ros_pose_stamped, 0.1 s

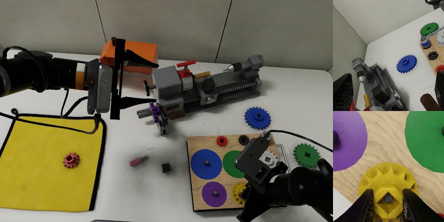R 161 -239 78, 18 22 -96, 77 -64 0, 24. L 326 -2 276, 12 -96 -24, -88 1 -48, 67. Camera 6 -54 708, 51 3 -86, 6 -100 0
right_pose: {position: {x: 0.1614, y: -0.2393, z: 0.0776}, orientation: {x: -0.896, y: -0.420, z: -0.129, w: 0.061}}
right_gripper: {position: 0.0243}
left_pose: {position: {x: 0.3264, y: -0.0023, z: 0.2757}, orientation: {x: 0.437, y: -0.657, z: 0.549, w: 0.276}}
left_gripper: {position: 0.0668}

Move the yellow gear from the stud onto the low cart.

right_pose: {position: {x: 0.1624, y: -0.2391, z: 0.0748}, orientation: {x: -0.897, y: -0.418, z: -0.129, w: 0.063}}
right_gripper: {position: 0.0000}
left_pose: {position: {x: 0.3265, y: -0.0023, z: 0.2757}, orientation: {x: 0.437, y: -0.657, z: 0.549, w: 0.276}}
left_gripper: {position: 0.0670}
